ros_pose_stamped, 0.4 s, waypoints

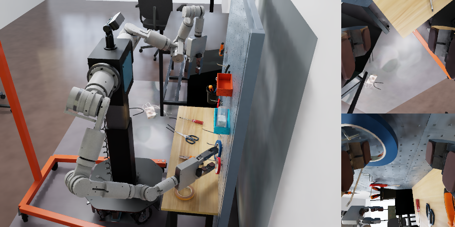R 598 -249 135, 69 72 -6, -11 1 -99, 101. L 437 440 285, -8 -1 -100, -66 -75 6, 102. Camera 490 -1623 1359, -8 82 -56, 99 10 0
right_pose: {position: {x: 0.5979, y: -0.2490, z: 0.1353}, orientation: {x: -0.665, y: 0.301, z: -0.227, w: 0.645}}
right_gripper: {position: 0.1009}
left_pose: {position: {x: 0.4374, y: 0.4399, z: 0.2848}, orientation: {x: 0.935, y: -0.353, z: -0.035, w: 0.019}}
left_gripper: {position: 0.1020}

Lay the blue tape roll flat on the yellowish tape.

right_pose: {position: {x: 0.5992, y: -0.2485, z: 0.1415}, orientation: {x: -0.665, y: 0.307, z: -0.225, w: 0.643}}
right_gripper: {position: 0.0682}
left_pose: {position: {x: 0.4375, y: 0.4396, z: 0.2847}, orientation: {x: 0.935, y: -0.353, z: -0.035, w: 0.019}}
